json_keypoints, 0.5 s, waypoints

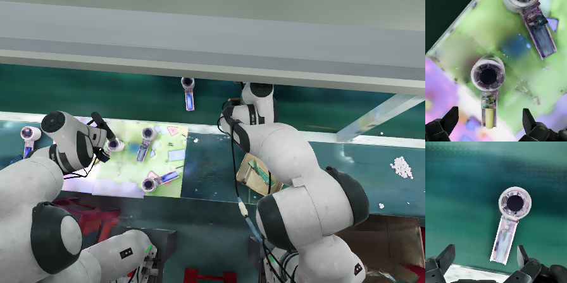R 621 -102 98, 23 2 -97, 17 -99 1, 86. L 376 474 106, 0 0 -100, -72 -69 -1, 88. Camera 170 4 1181, 25 2 -97, 8 -100 0
{"right": {"points": [592.8, -104.8, 214.5, 611.8, -49.4, 97.0, 629.5, -154.1, 98.5]}, "left": {"points": [375.8, 473.7, 225.9, 337.4, 436.9, 105.6, 415.0, 511.4, 106.2]}}

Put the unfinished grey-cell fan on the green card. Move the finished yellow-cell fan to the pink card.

{"right": {"points": [635.5, -130.0, 210.3, 663.5, -78.3, 93.0, 657.7, -184.3, 92.9]}, "left": {"points": [375.7, 474.4, 225.9, 337.0, 437.3, 105.7, 414.9, 512.0, 106.1]}}
